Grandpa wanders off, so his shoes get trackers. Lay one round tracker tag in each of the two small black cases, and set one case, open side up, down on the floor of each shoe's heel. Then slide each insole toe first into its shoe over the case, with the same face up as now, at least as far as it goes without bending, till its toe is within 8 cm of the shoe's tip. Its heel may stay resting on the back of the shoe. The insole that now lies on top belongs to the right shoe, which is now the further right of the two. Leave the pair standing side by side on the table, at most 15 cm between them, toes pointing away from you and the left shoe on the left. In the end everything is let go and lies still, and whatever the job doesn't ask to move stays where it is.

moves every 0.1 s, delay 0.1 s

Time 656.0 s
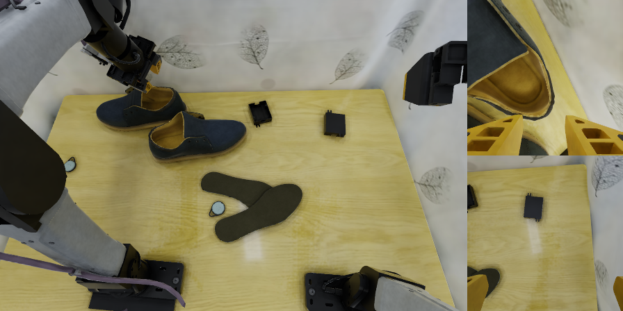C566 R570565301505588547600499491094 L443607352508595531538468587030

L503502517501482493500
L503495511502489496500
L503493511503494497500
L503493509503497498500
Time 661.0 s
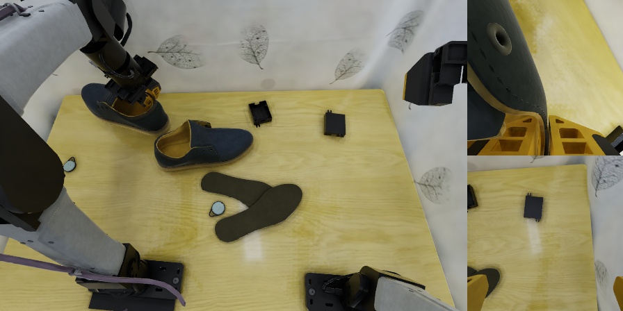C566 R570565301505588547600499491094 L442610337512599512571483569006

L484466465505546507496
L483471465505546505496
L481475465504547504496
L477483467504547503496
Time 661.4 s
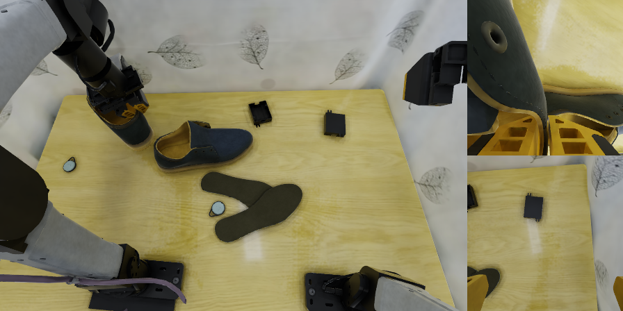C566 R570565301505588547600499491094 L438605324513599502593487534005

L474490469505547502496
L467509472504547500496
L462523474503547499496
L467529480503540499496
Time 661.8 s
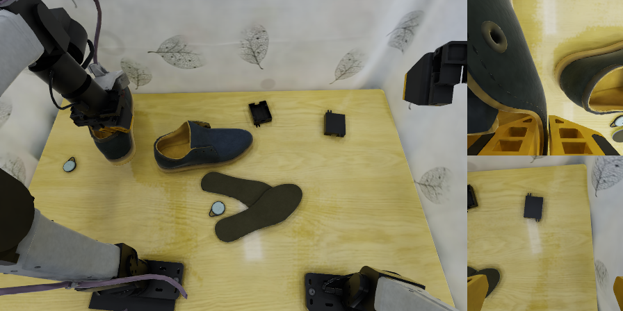C566 R570565301505588547600499491094 L430610315515599494599485498005

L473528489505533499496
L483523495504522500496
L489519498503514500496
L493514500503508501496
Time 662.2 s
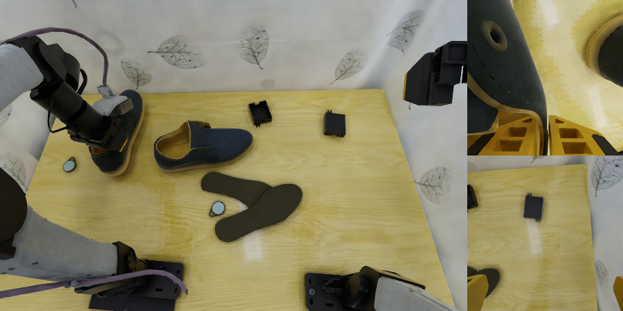C566 R570565301505588547600499491094 L424621311516598491594482471005

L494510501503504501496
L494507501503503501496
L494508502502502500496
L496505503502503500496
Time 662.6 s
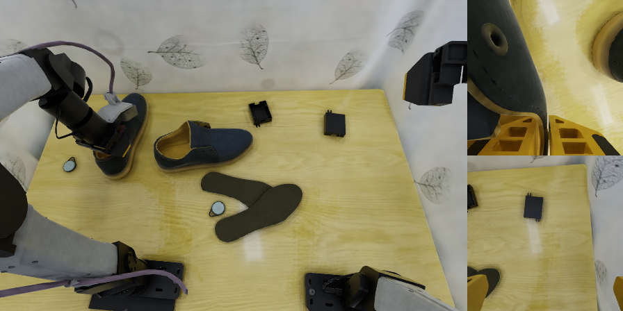C566 R570565301505588547600499491094 L424625310515598491593482467006

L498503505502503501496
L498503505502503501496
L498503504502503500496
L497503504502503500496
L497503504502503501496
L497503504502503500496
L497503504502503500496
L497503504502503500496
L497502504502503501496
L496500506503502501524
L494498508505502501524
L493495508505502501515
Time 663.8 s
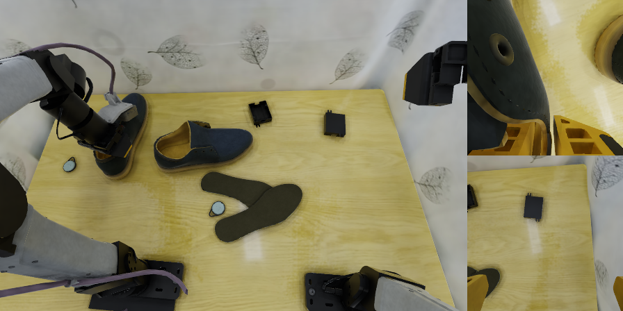C566 R570565301505588547600499491094 L423625312515599493593484466028

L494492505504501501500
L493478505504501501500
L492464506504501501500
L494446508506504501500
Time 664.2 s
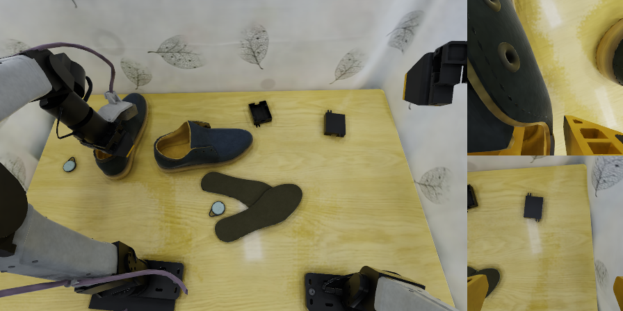C566 R570565301505588547600499491094 L424623311515598491592483466028

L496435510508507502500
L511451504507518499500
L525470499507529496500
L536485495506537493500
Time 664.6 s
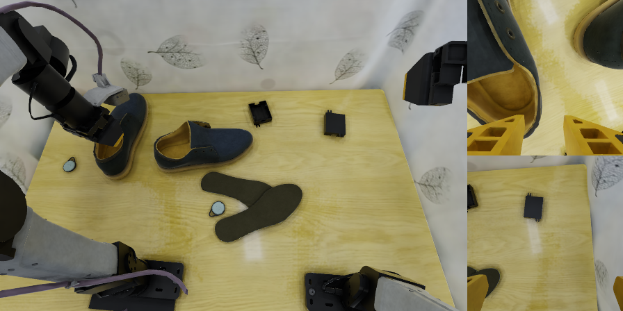C566 R570565301505588546600499491094 L426611311515598489587481455028

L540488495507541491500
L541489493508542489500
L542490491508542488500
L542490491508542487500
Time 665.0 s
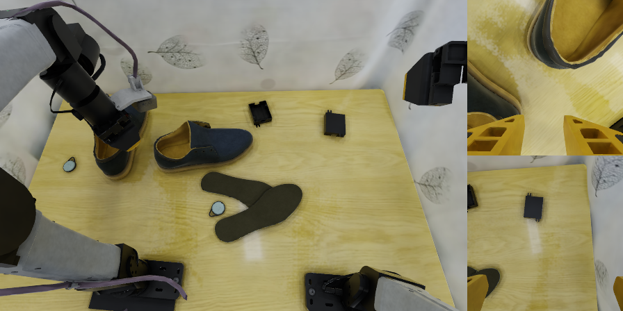C566 R570565301505588546600499491094 L437610309518597485564477427028

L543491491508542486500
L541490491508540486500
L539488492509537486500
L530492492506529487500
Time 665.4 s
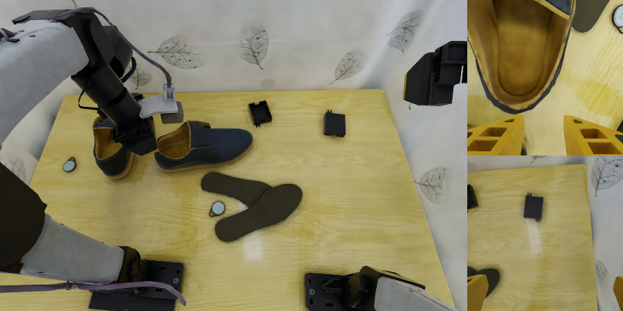C566 R570565301505588546600499491094 L452610307522595479522475406028

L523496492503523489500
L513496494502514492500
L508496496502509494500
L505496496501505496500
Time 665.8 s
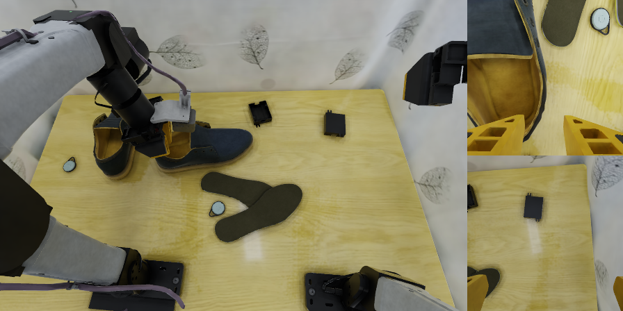C566 R570565301505588546600499491094 L456610305524594478504476403028

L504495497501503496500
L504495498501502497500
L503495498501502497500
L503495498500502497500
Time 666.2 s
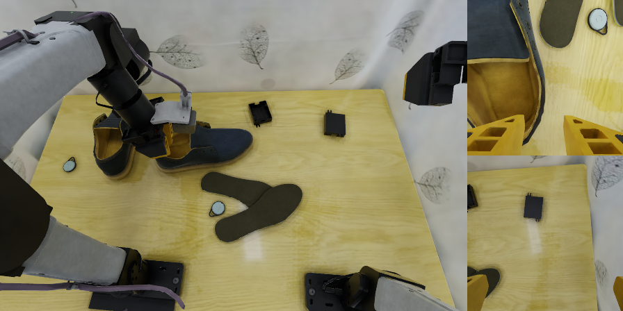C566 R570565301505588546600499491094 L457610305525594477502476403028

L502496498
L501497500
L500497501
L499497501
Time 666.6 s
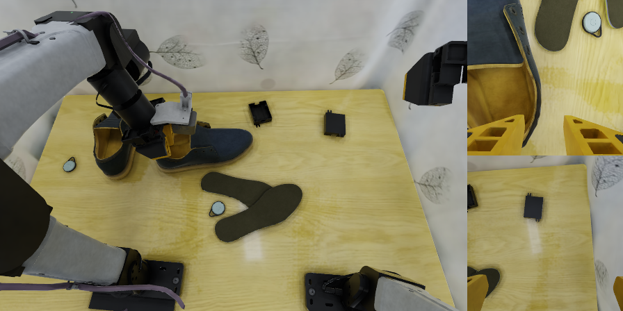C566 R570565301505588546600499491094 L458610304527593476500475403028

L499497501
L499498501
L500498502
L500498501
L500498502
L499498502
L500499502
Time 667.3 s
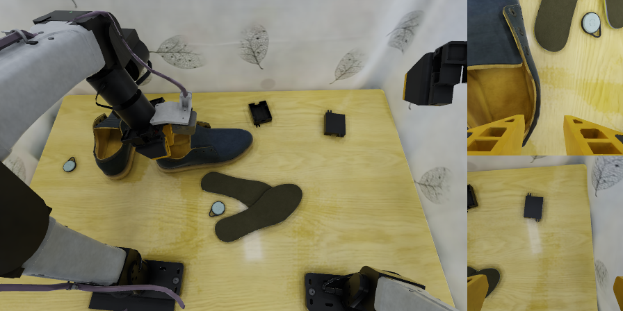C566 R570565301505588546600499491094 L458610304527593476499476403028

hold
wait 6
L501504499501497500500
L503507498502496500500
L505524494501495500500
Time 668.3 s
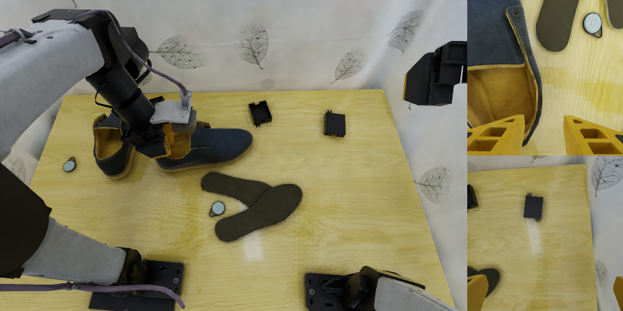C566 R570565301505588546600499491094 L458609306528594480500479402028

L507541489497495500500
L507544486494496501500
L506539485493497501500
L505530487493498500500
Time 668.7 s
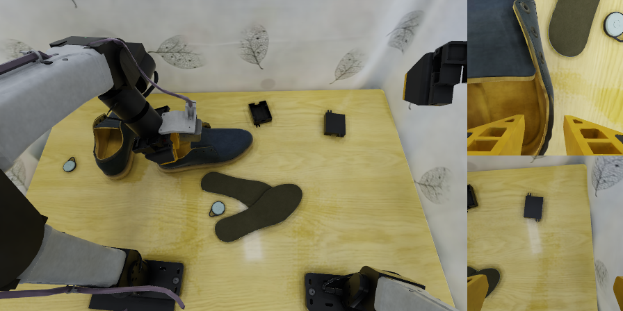C566 R570565301505588546600499491094 L459619305528595484504482402028

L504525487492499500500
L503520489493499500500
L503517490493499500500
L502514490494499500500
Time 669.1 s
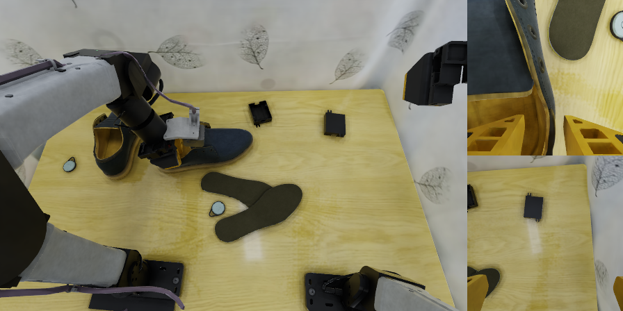C566 R570565301505588546600499491094 L460622304528594483504481402028

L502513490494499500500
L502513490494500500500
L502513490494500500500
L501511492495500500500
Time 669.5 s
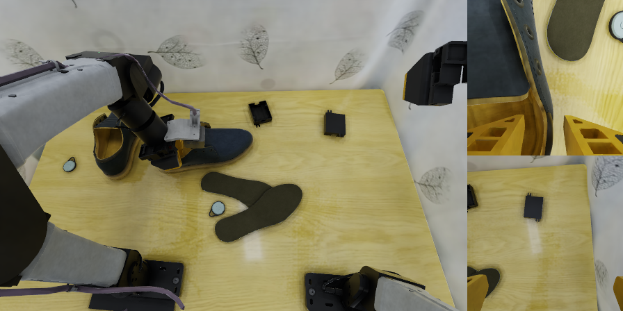C566 R570565301505588546600499491094 L460624303528594480504478403028

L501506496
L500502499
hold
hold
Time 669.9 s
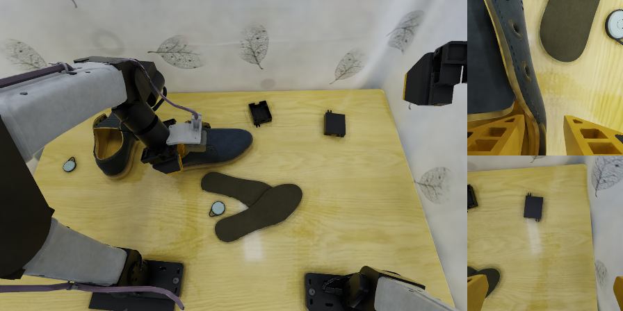C566 R570565301505588546600499491094 L460625302528593478505476403028

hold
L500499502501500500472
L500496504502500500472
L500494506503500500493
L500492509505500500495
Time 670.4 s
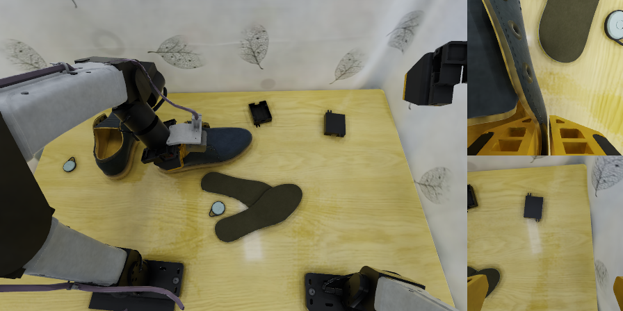C566 R570565301505588546600499491094 L460625302528593478505475403006

L500478509505499500495
L500465509506499500495
L496458515507488502495
L493457522510477503495
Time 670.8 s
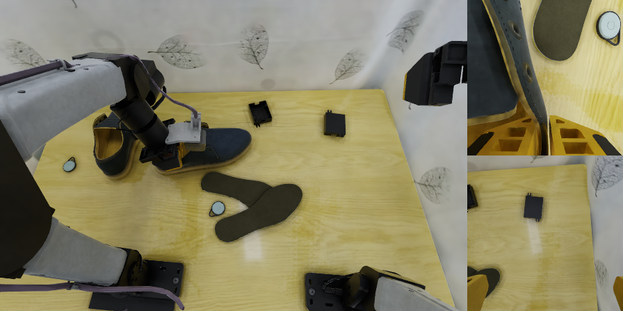C566 R570565301505588546600499491094 L460622301528593476508473404006

L491467519509467504495
L489479514506461505495
L488485514505457504495
L488489512503455503495
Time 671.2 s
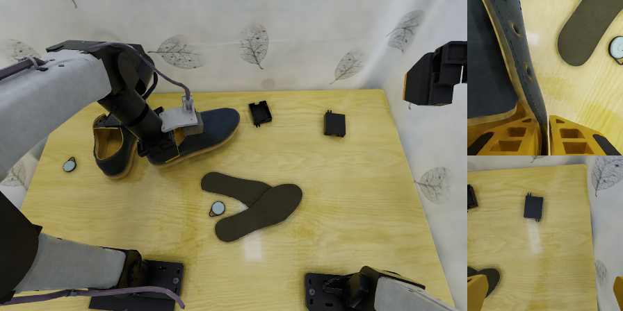C566 R570565301505588546600499491094 L459617305529595488535478409006

L487488512503454501495
L487487514504454500495
L487486515505454498495
L487486515505455497495
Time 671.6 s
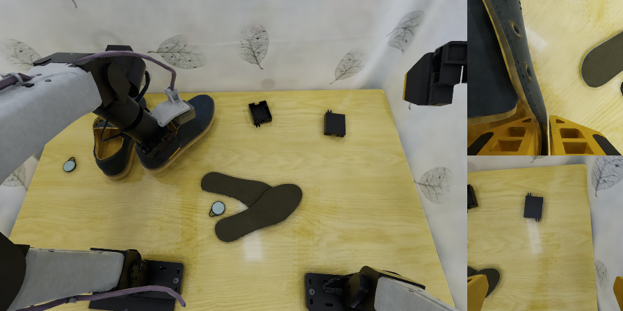C566 R570566301505588546600499491094 L457618308529596501570479432006

L487489513504458496495
L487492512504461496495
L489503509503472498495
L491512506501482499495
